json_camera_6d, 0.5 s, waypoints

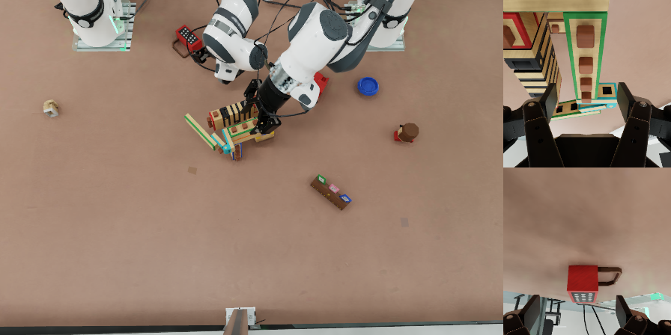R -168 -429 1181, -53 -36 77, -75 62 -22, 84. L -8 -126 921, -48 45 75, 36 88 -29, 66. Camera 1050, 2 -32 -95
{"right": {"position": [-0.168, -0.429, 1.181], "rotation": [0.403, 0.696, 0.595, -0.749, 0.624, -0.222], "gripper": 0.084}, "left": {"position": [-0.008, -0.126, 0.921], "rotation": [0.797, -0.133, 0.589, 0.363, 0.885, -0.292], "gripper": 0.066}}

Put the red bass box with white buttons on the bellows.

{"right": {"position": [-0.173, -0.428, 1.188], "rotation": [0.415, 0.695, 0.587, -0.737, 0.635, -0.232], "gripper": 0.083}, "left": {"position": [-0.008, -0.123, 0.921], "rotation": [0.798, -0.134, 0.587, 0.366, 0.883, -0.295], "gripper": 0.065}}
